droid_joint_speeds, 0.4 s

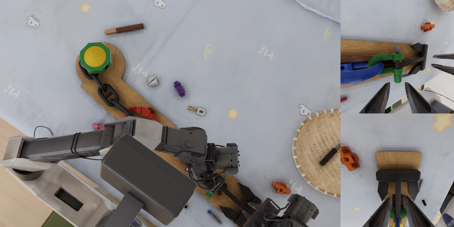R joints -2 91 -38 16 26 93, 236 -264 87, 3 44 -90, -100 8 0, 23. L joints -60 143 -130 54 -8 -51, 222 -132 96, -22 -41 -89, -6 -90 43, 29. Camera 167 -38 1190, 15 11 -98, 58 -82 0

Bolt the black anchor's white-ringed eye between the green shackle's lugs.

[0.11, -0.04, 0.03, -0.03, -0.10, -0.08, 0.76, -0.03, -0.18, 0.41, -0.18, 0.12, -0.14, 0.69]
